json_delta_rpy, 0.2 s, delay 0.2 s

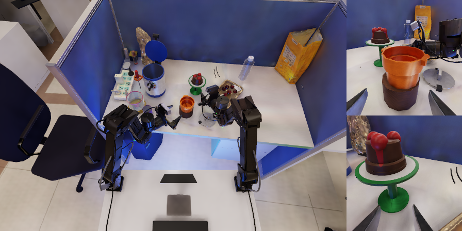R 517 -162 62, 91 39 -16, 39 -92 -2, 43. L 365 13 83, 62 -78 -4, -78 -62 2, 82. Camera -172 12 916, 52 1 -85, 1 -100 -1

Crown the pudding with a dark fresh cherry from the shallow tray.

{"right": {"position": {"x": -8.0, "y": -13.5, "z": -0.8}, "rotation": {"roll": 0.5, "pitch": 10.6, "yaw": -9.3}, "grip": 0.50}, "left": {"position": {"x": 2.1, "y": 14.9, "z": 33.2}, "rotation": {"roll": 3.1, "pitch": 3.8, "yaw": 1.6}, "grip": 0.38}}
